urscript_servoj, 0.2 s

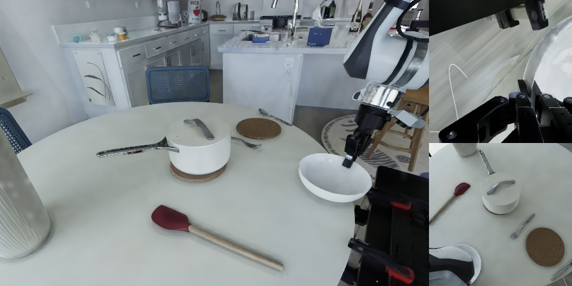R joints -18 3 -19 -162 45 151 -61, 270 -159 52, 11 33 -94, 31 89 34, 8. Camera 281 493 445, 50 -70 -51, -82 -57 -2
servoj([-0.3080, 0.0456, -0.3263, -2.8321, 0.7922, 2.6399, -1.0568])
rq_move(233)

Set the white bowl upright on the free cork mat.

servoj([-0.3300, -0.0650, -0.3529, -2.7972, 0.5840, 2.5358, -0.8585])
rq_move(254)
